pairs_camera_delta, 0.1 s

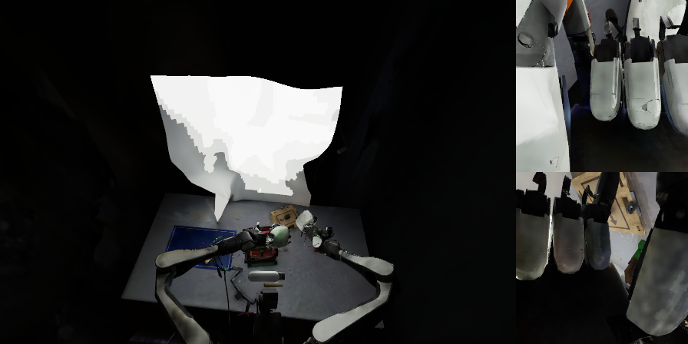R 278 302 1222, -1 64 77, 39 71 -59, 40, tips 43 105 70, 46 38 77, 26 76 6, 41 75 -7, 54 72 -21. L 71 305 1111, -3 62 78, 99 -9 11, 3, tips 45 -85 64, 44 -55 65, 25 -71 7, 30 -78 -18, 50 -69 -22. Camera 1209, 1 -64 -77

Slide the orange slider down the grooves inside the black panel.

R: position x=+0 y=+0 z=+0 rotation rx=-0.1 ry=+0.0 rz=+0.0 grip=-3 thumb thumb_x=+0 thumb_y=+1 thumb_z=+0 index index_x=+0 index_y=+0 index_z=+0 | L: position x=+0 y=+3 z=+3 rotation rx=+0.0 ry=+0.1 rz=+0.0 grip=-3 thumb thumb_x=+0 thumb_y=+0 thumb_z=+0 index index_x=+0 index_y=+0 index_z=+0 ring ring_x=+0 ring_y=+0 ring_z=+0
